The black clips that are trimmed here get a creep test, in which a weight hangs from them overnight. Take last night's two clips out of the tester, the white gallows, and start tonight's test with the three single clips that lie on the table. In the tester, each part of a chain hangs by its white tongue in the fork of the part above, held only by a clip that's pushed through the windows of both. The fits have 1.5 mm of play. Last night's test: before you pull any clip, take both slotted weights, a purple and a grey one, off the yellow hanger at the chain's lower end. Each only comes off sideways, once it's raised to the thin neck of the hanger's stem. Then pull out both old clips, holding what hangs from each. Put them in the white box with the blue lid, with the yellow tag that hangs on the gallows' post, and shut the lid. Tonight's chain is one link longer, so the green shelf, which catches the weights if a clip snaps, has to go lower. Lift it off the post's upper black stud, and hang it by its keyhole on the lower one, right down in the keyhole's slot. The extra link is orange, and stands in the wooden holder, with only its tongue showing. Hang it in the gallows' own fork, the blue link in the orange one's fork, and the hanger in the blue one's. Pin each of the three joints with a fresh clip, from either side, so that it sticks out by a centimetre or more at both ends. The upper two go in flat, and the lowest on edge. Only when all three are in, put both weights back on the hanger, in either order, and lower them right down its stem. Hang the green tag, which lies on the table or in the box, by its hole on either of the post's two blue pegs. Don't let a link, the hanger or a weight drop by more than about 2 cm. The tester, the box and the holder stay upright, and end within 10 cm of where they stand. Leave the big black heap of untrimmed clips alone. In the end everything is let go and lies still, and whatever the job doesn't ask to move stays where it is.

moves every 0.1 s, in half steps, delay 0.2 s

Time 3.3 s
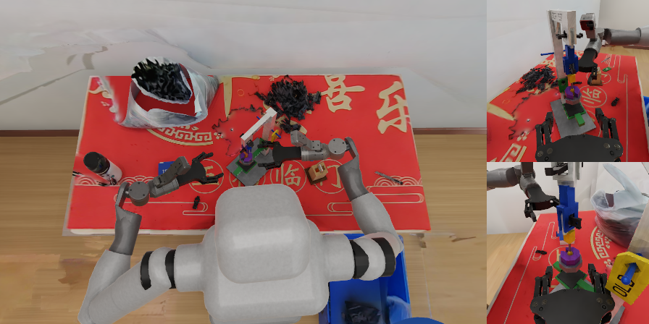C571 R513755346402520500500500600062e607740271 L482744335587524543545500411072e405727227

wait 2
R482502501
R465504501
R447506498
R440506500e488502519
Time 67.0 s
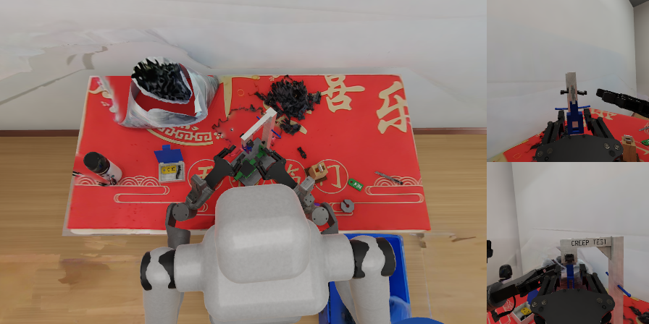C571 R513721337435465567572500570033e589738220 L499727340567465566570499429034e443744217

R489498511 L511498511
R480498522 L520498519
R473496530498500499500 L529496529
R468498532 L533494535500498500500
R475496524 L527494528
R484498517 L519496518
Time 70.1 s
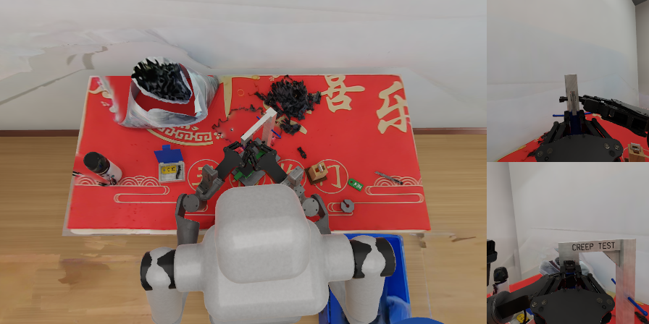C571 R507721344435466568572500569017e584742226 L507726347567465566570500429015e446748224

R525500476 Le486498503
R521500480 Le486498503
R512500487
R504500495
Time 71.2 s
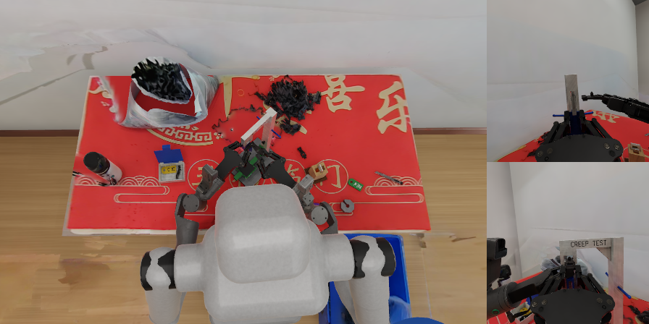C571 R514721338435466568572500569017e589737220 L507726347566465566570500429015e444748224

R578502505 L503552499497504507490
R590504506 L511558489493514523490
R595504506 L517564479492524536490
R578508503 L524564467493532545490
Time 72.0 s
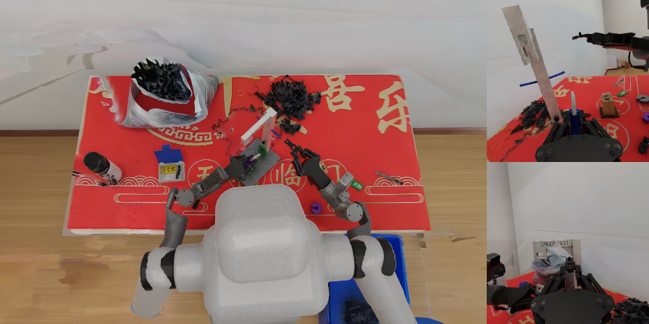C571 R541720340435465568572500569017e604729219 L514750339588500547546516413015e430746231

R504504500 L535568441494538552490
L531568439494538552490
L530568437494536553490
L531566435494536553490
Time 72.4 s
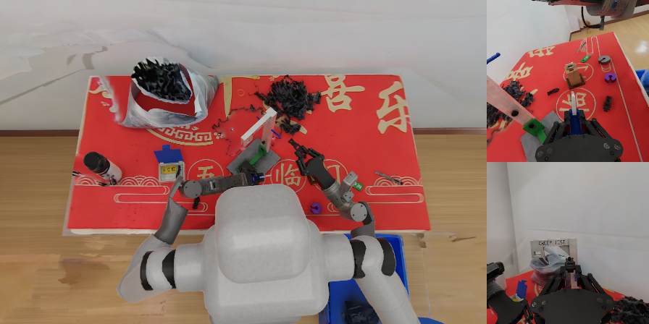C571 R543720340435466568572500569017e605728219 L521765326590537521513522403015e421745243

L530562430493538551490
L530562430494536552490
L528564431494536552490
L523558442494534547490e536480624
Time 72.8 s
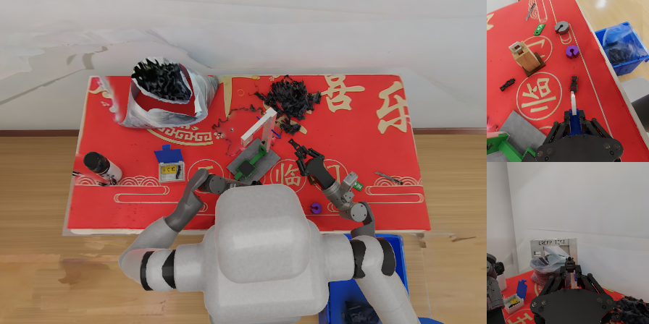C571 R543720340435466568572500569017e605728219 L526780312571571496480515403015e421744261

L516556459496528542490e541472622
L504550484501518529490
L502540494500510515490
L498530499499504508490
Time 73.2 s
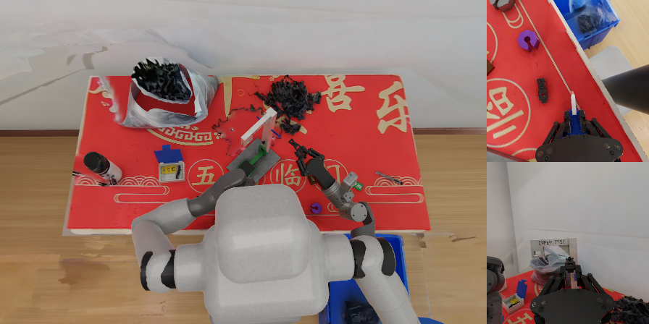C571 R543721340435466568572500569017e605728219 L529792302543588482457502410015e428742282

L500522500e497484525
L502516501e491478529
L493516506
L495510502
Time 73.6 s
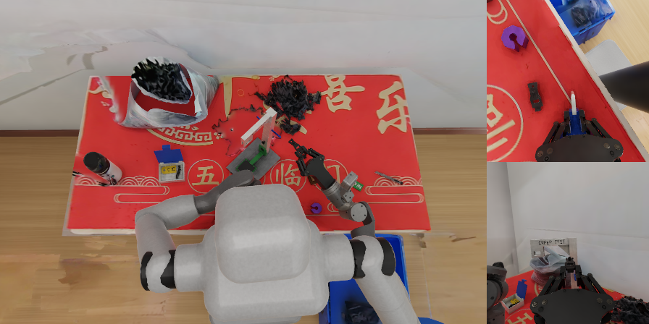C571 R543721340435466568572500569017e605728219 L530797301539590480454500411015e431740287

L497504501
hold
hold
L499502502500498500516
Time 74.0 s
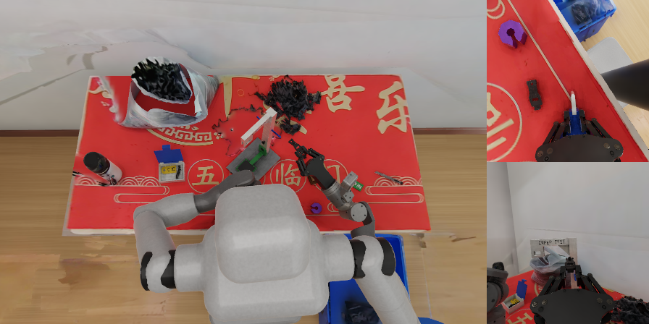C571 R543721340435466568572500569017e605728219 L530798301538590480454500411015e430739289

L499502502500498500516
L497502501500498500514
hold
hold
hold
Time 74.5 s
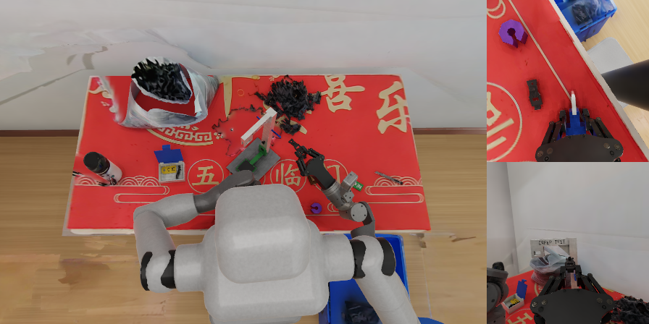C571 R543721340435466568572500569017e605728219 L530799301538590481455500411029e430739288

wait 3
L497484501
L495466502500502500500
L493446506e485466537
L491438507e480458544
R482510501499498497490 L472452526502496494500
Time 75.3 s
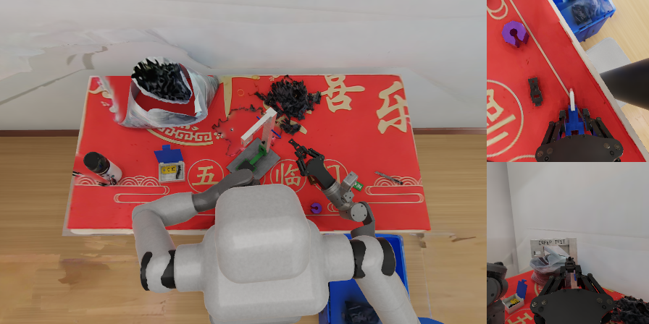C571 R543721340435466568572500569017e605728219 L529795301538590480455499411030e428738289

R464520503498494495490 L459468533501490487500
R434534504494488493490 L434486551500482483500
R410546505493486491490 L419494558499480480500e410464445
R396550506492484488490 L405502554499478480500e407454432
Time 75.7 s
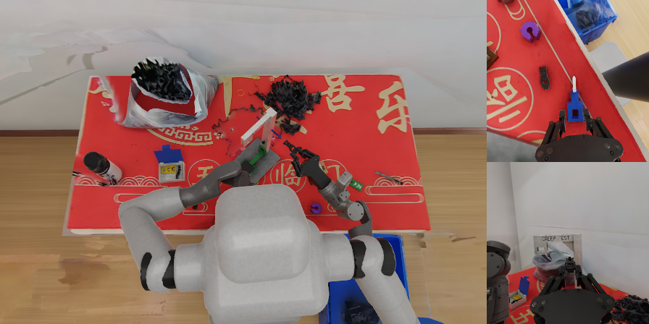C571 R538724340432469566570499572017e604730221 L522786307544588482460502409030e419731289

R392550506492484488490 L396504549501476481500
R389550503494482489490 L397506519499476480500
R387550502492482488490 L397506499499476482500
R388550505492484488490e452542545 L404506470498476484500
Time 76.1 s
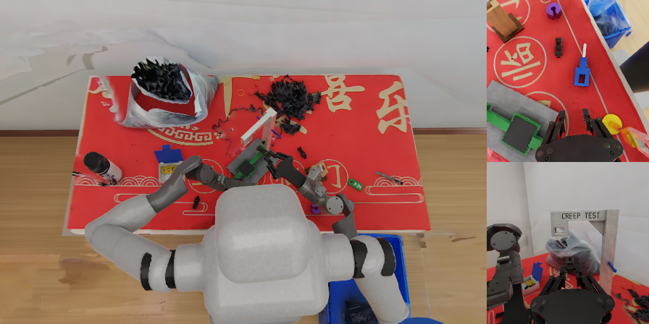C571 R517736341422480559561497579017e600737229 L503786317560580490475507403030e401722274

R389548503492484488490e446540547 L408508455498474484500
R388550500492484488490 L416508436497476486500
R386550499493484486490 L417508428496478488500e467384442
R386552499493484486490 L434504435498482488500
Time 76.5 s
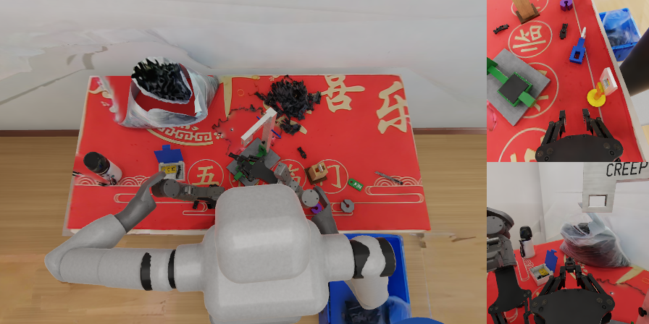C571 R494748341414493550550496586017e592745238 L484787312571571503495509401030e389706257

R388548500493484486490 L444506445497484492500
R385550501491484484490 L466502462498490495500
R383546501493484484490 L477504476497494497500
R382544498494484483490 L492500488
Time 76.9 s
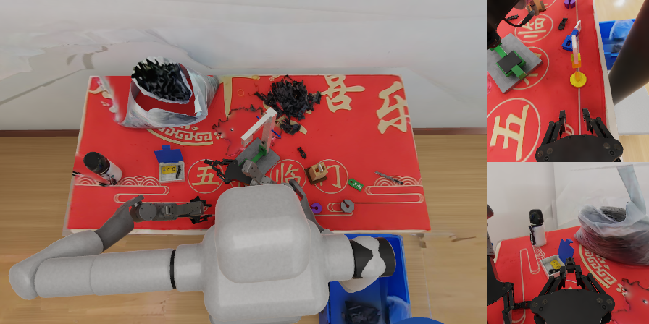C571 R472760340409506540540497592017e581750250 L471787302575565512509509401030e384687250

R382546498494484483490 L498500495
R384546499494486483490e440496586
R387550496493486480490e440488590 L504498500
R406548492495486481490 L504498500
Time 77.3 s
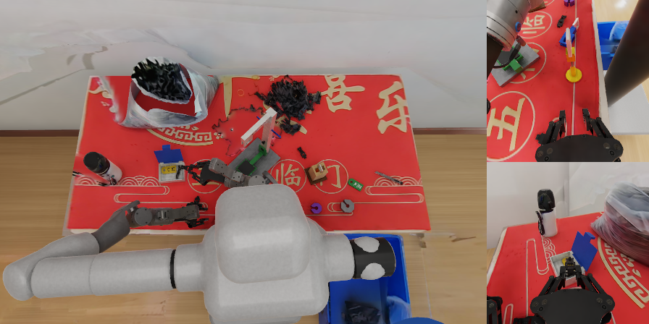C571 R448771340406520529529498596017e568752263 L468788300575565513511508401030e384684250

R424542495497488486490
R453534498498494488490
R470522499499496493490e489486543
R485508500e504490534
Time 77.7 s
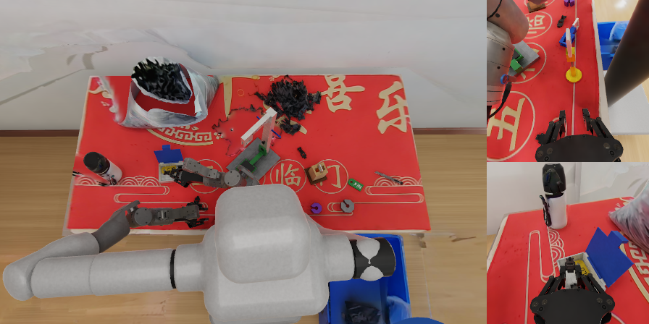C571 R432781338407532521521499598017e557749276 L468788300575565513511508401030e384684250

R497506503
R499498502
hold
hold
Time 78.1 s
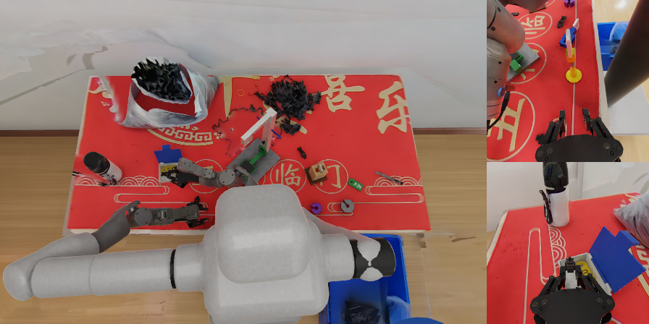C571 R429783338408534519520499598017e556748281 L469788300575565513511508401030e384684250

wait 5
R499516502
R501530503
R502532501
R499524502e506494522
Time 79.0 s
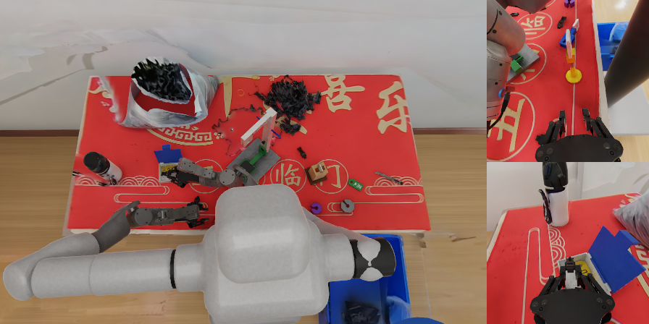C571 R429785339408534519520499598017e556747281 L469788300575565513511508401030e384684250

R497510501e506494522
R502508501
hold
hold
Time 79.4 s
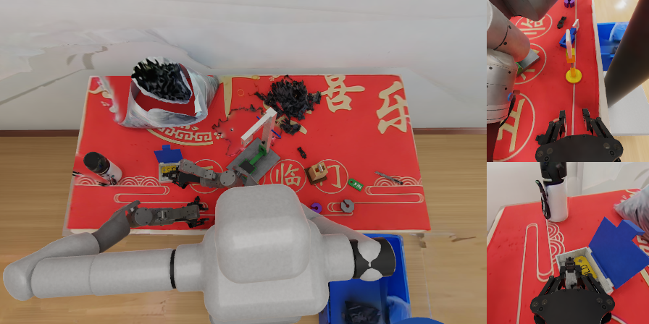C571 R429789339408534519520499598017e556747284 L469788300575565513511508401030e384684250

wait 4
R500500500500500500514
R500500500500500500508
R500500500500500500506
hold
hold
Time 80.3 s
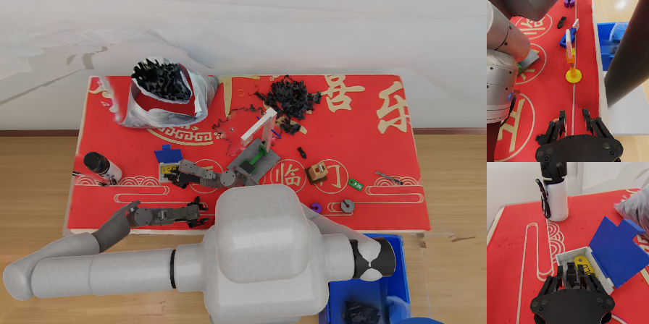C571 R429789339408534519520499598025e556747284 L469788300575565513511508401030e384684250

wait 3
R500486500
R502474501
R504458501
R507450503e527496519
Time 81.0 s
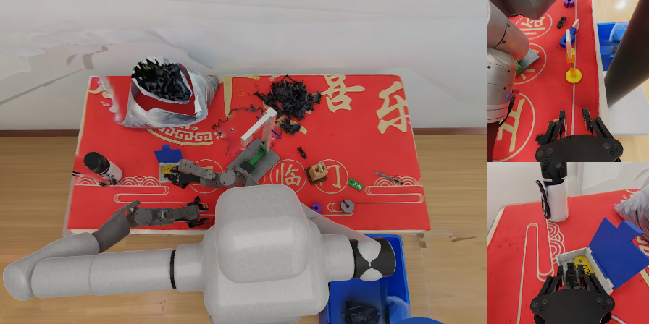C571 R429787339408534519520499598025e557747284 L469788300575565513511508401030e384684250

R530458523499496497500e538490539
R551474544499492493500
R571480565497494492500
R579476573497494492500
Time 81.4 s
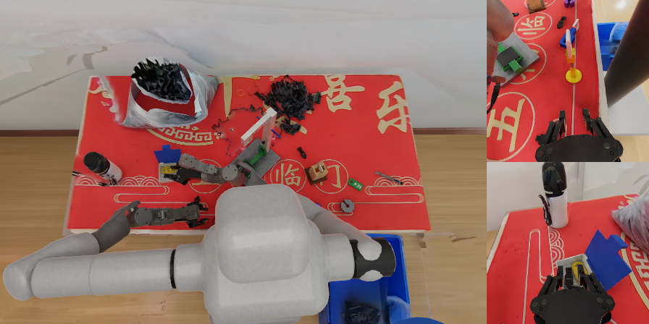C571 R433780341408536517518500598025e562745288 L469788300575565513511508401030e384684250

R560482570497496492500
R539486563496498494500
R519492538498498495500
R509498525
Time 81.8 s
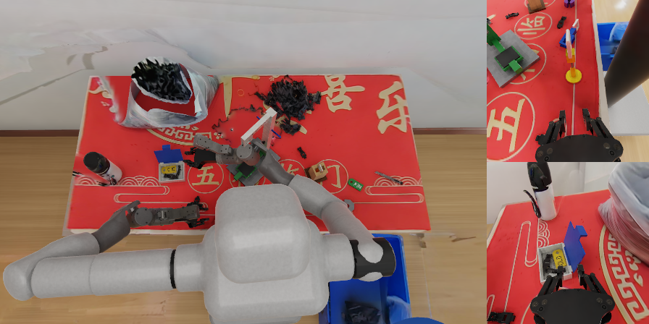C571 R446776354409541511514503599025e569742297 L469788300575565513511508401030e384684250

R501500509e504488517
Re506490513
hold
hold
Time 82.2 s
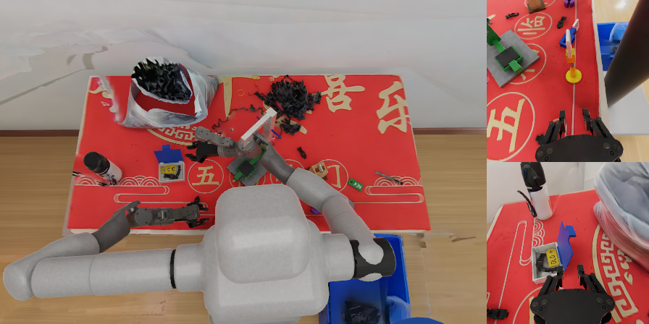C571 R447775358410542511513503599025e569739301 L469788300575565513511508401030e384684250

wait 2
R487508501
R471514503
R457516500
R452518502
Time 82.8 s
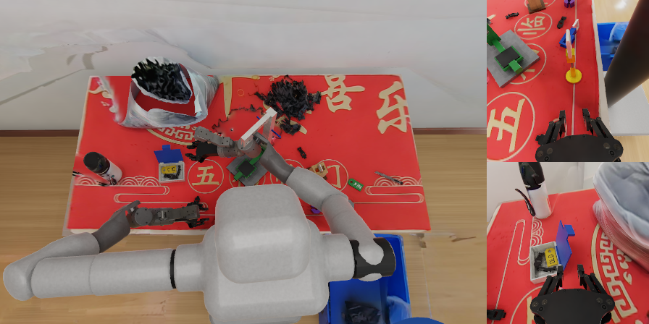C571 R446777359410543511514503599025e568738302 L469788300575565513511508401030e384684250

R463516500
R474510500
R488502493511500500500e503494508
R494494483520500499500e523502501
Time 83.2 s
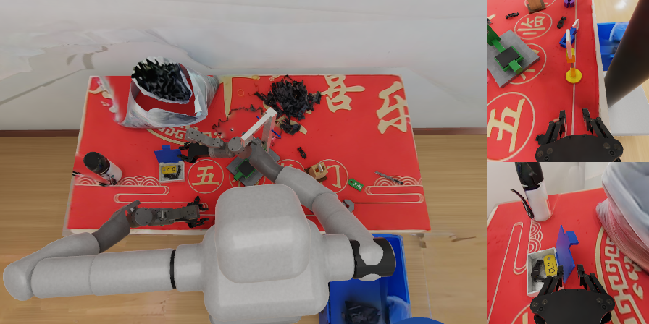C571 R438780359410543511513503599025e561737303 L469788300575565513511508401030e384684250

R501496470526498500500
R501496466529498503500
R500502461531498504500
R500506461532498502500
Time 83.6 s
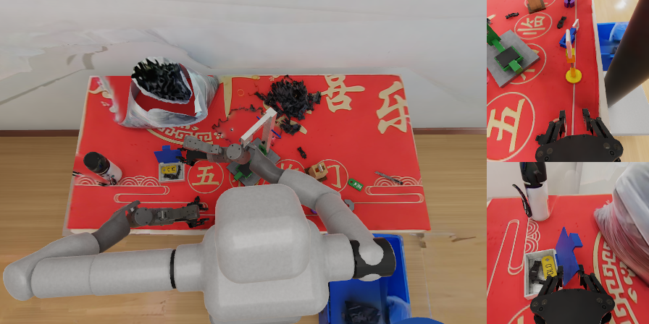C571 R437779357410540518514487598025e564738302 L469788300575565513511508401030e384684250

R500510461530498501500
R502512464529498503500
R501516466529500503500
R502520468530500501500
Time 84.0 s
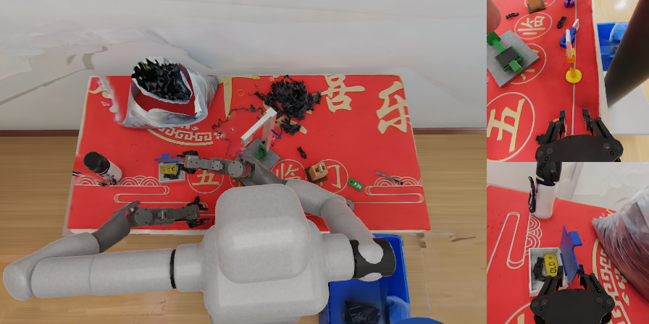C571 R438780351409533526514465592025e568741298 L469788300575565513511508401030e384684250

R499522470527498502500e507504494
R502524475525498502500e501502496
R502522484520498499500
R501516487513500501500
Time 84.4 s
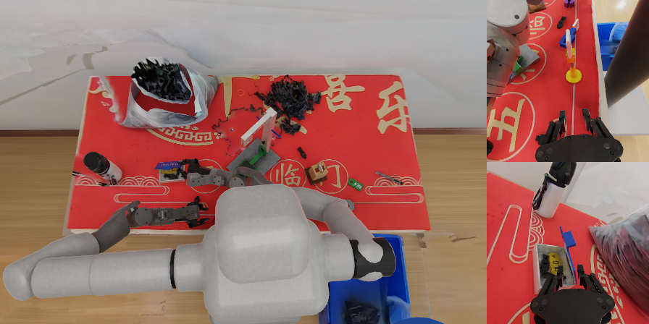C571 R438783346409525533515446583025e570743295 L469788300575565513511508401030e384684250

R511506489506500500500
R519498484
R527494487
R529494488
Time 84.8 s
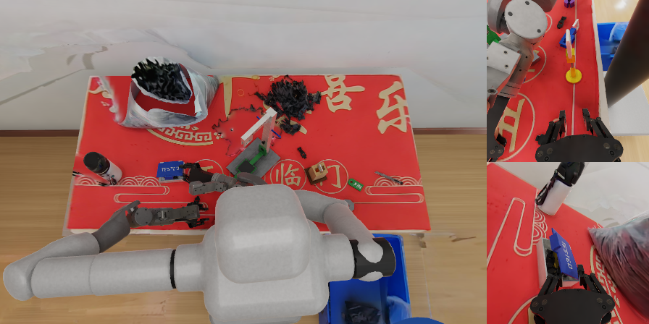C571 R440785343409522535515439578025e572743294 L469788300575565513511508401030e384684250

R526494489
R523494490
R512496492
R504500495
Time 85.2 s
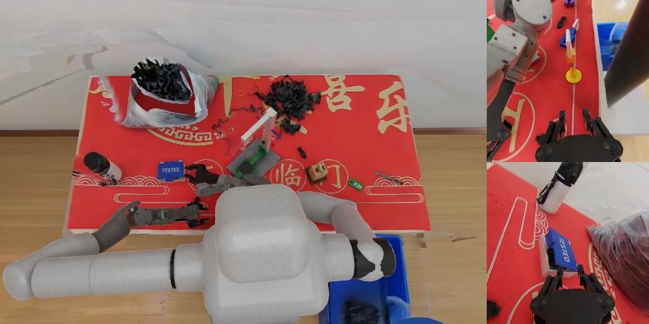C571 R445784341409522535515439578025e577743293 L469788300575565513511508401030e384684250

hold
hold
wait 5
R498500499492502499481 L487502510501490498476
R498502499481502499481 L475504520502478494476
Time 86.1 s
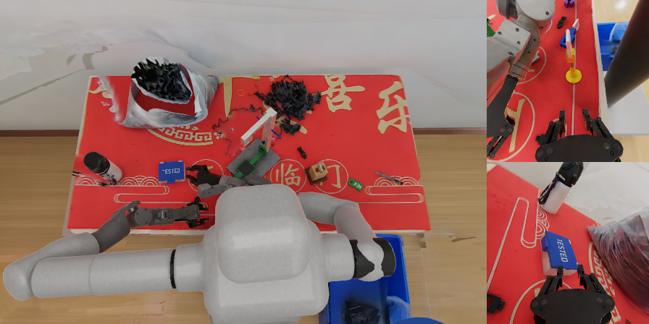C571 R446784341409522534515439578025e579743293 L469788300575565513511508401030e384684250

R496500499466502499490 L445514534501460492486
R494502498453504498500 L428518544500446489500
R493498497446504500500 L414522547501438487500
R491496494444504499500 L412520549502436486500
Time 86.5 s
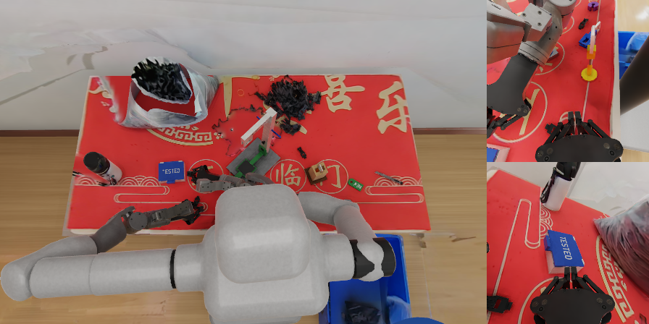C571 R446786340410530531515455588003e579743292 L463788306575559531533508406003e384682250

R492494499455504499500 L410522546503436488500
R492494499465502501500 L417520546503436488500
R496496500477502499500 L432516535503446488500
R499498504486502498500 L446514528502456490500
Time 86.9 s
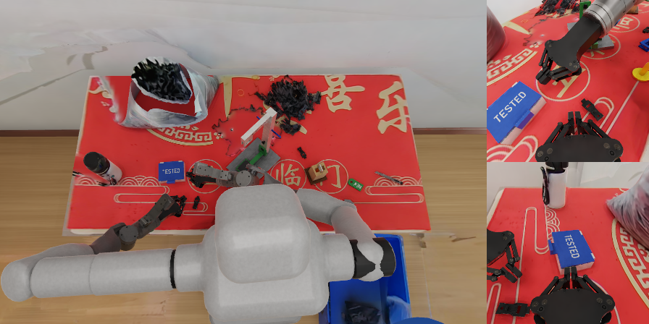C571 R445786339411541520517490598003e577744292 L445790318557550565573504432003e384684249

R496496500493500501500 L462510519500472494500
R496496500 L477506510501484496500
L485504505503492499500
R497496501 L494504500
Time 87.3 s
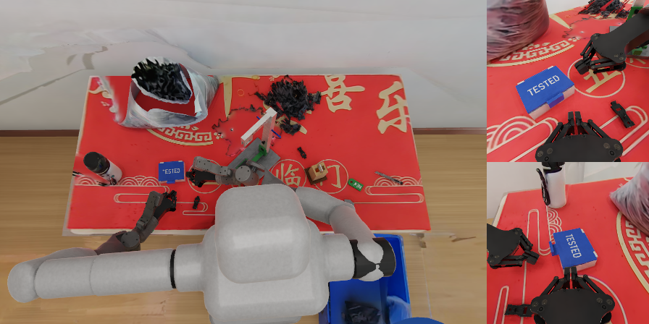C571 R445786339411543516518499598003e576744293 L436792324541546579589499455003e384688248

R497496501 L496502500
R497498501 L496502500
L496502500
hold
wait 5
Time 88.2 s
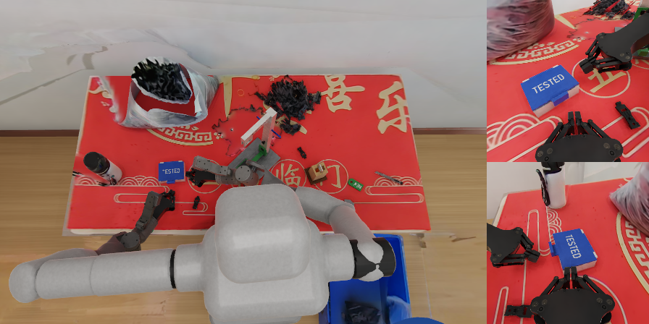C571 R445786339411542516518499598003e576744293 L434793324539545580590499457003e384689248

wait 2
L500506511
L499512523
L497516533
L497518540
L498512532
L497506523
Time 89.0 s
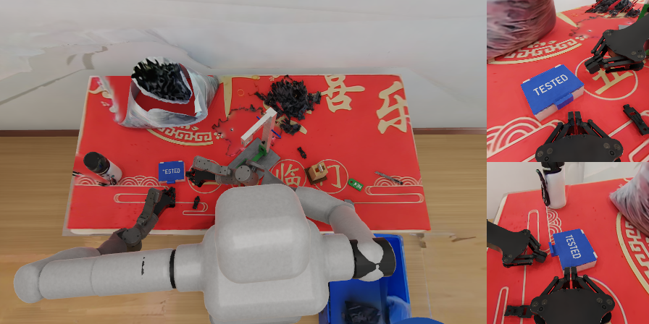C571 R445786339411542516518499598003e575744293 L434796328539545580590499457003e385693248

L497486512
L500466506
L500448511
L500444515
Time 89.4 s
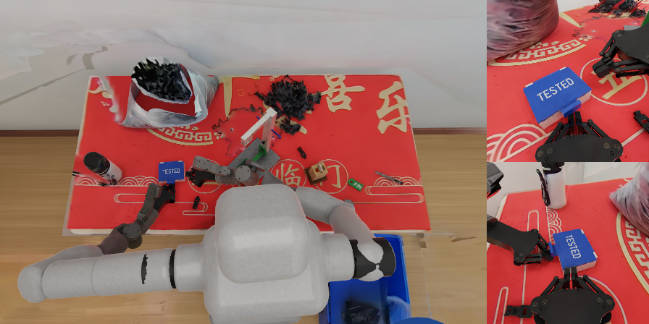C571 R445786339411542516518499598003e575744293 L433795332539545580590499457003e385694248

L500442526
L502446533
L501452541
L500460543
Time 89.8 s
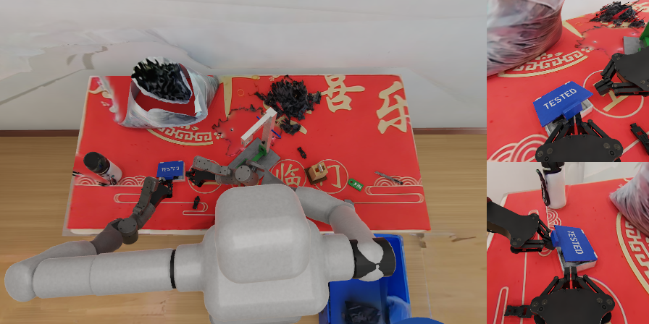C571 R445786339411542516518499598003e575744293 L433785336538545580591499458003e384685249

L500470537
L500480526
L501490513
L502494505
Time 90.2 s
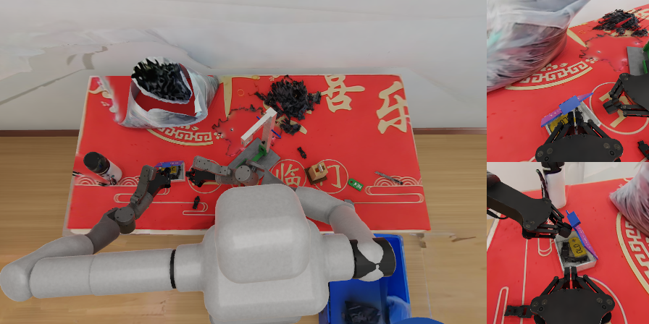C571 R445786339411542516518499598003e575744293 L432779343538545580590499457003e384682250

hold
hold
R485506500
R471514503499500497500
R458520503500500496500
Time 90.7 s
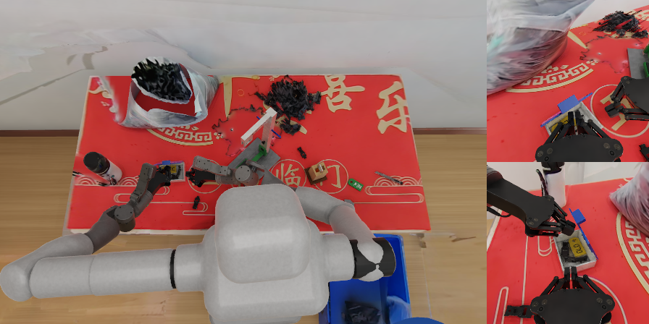C571 R444786339411542516518499598003e574743293 L432778344539545581590499457003e384682250

R453524505500500494500
R461522501
R469514503
R480510501
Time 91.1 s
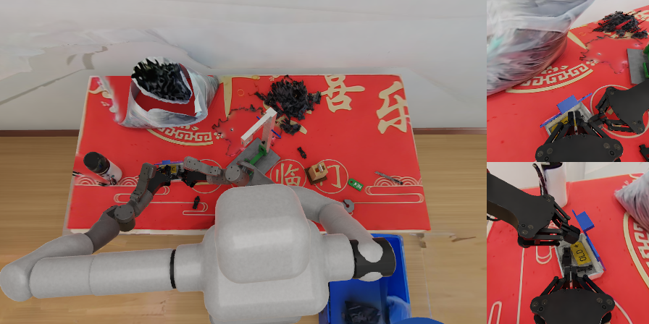C571 R436790339412545516517499598003e566743294 L433778344539545580590499457003e384682250

R485506500
R487504499e490492513
R487504499e490490515
R489502500
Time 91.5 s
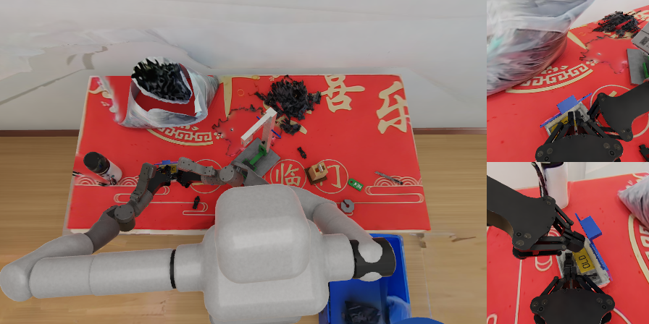C571 R432792339412545516518500598003e561742295 L433778344539545580590499457003e384682250

R491502501
R496502500
hold
hold
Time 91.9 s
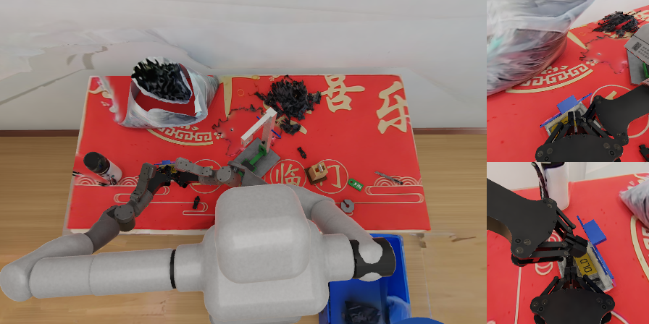C571 R430792339412545516517499598003e560741296 L433778344539545580590499457003e384682250

hold
R513494501
R528488500
R547482502
R558478502
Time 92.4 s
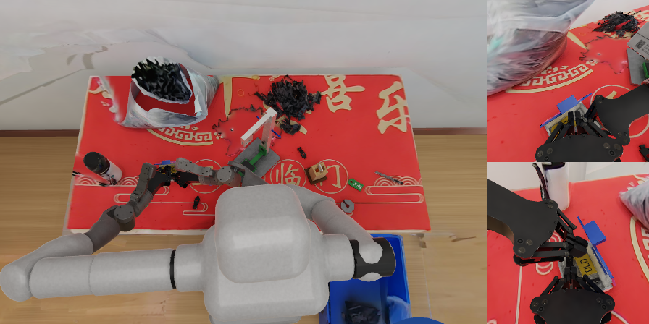C571 R431791339412545516517499598003e562741296 L433778344539545580590499457003e384682250

R562476501
R562476501
R581480502503512503500 L501508487
R598482503506520507500 L500516472
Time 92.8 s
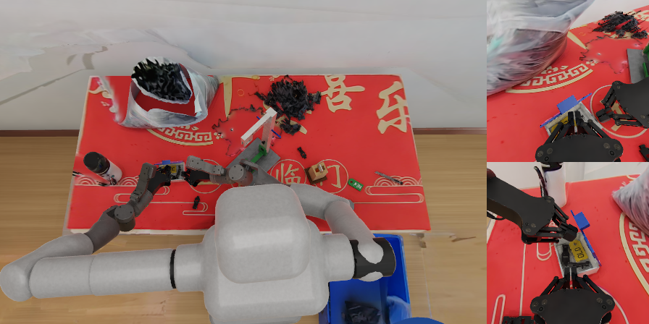C571 R442787339412545516518499598003e574742295 L433778344539545580590499457003e384682250

R614490494505524509500 L501530460
R618488496504524510500 L502536458
R621490493503524508500 L500544461
R621490493503526508500 L500548468
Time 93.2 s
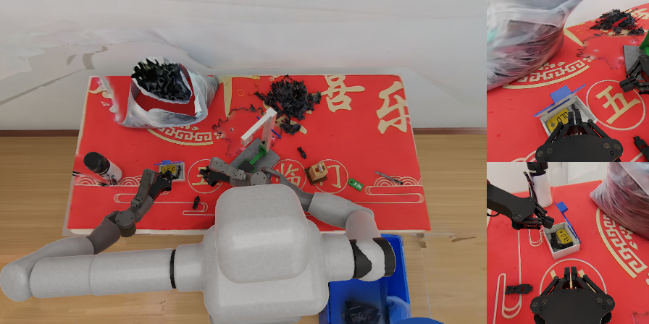C571 R462782340413539530532496595003e592742286 L433781339539544581590500456003e384683249

R620488492505526509500e580476414 L500552474
R621492493504526506500e574470413 L499552480
R621492493502528505500 L498550488
R621490493502528505500 L498548495
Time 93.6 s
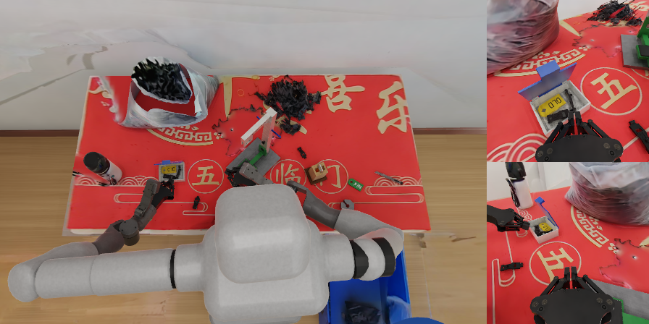C571 R486779340418532548549495587003e610738271 L434790333539545580590500456003e384689249

R620488490502526505500 L500528478
R620488490503526503500 L502506464
R620488492503526503500 L502500464
R618486489503524503500e546434456 L503500471
